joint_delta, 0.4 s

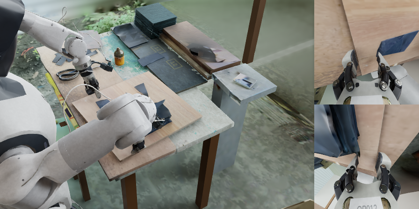R joints 27 -82 -52 -93 86 25 28, 404 -5 24, 2 28 -96, 8 -96 -27, 52. L joints -30 -27 66 -97 -42 3 -39, 401 361 21, 17 -29 -94, 6 -95 30, 58. Camera 25 -836 1035, 38 65 -66, 86 -50 0

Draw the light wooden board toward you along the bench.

R503505512479507494491498 L488513504481505497495498
